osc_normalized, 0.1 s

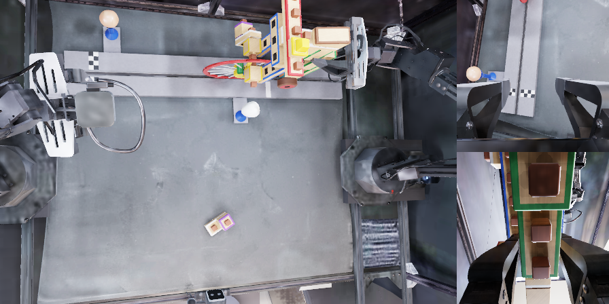R 255 -175 246, -3 100 -7, -100 -3 -2, 31. L 131 270 248, 30 -50 -81, -95 -12 -28, 50. Camera -4 197 870, 7 -27 -96, -2 -96 27

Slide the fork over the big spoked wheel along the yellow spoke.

[-0.010, 0.012, 0.024, -0.031, -0.016, -0.002, 1.00, 0.000, 0.000, 0.000, 0.000, 0.000, 0.000, -0.58]
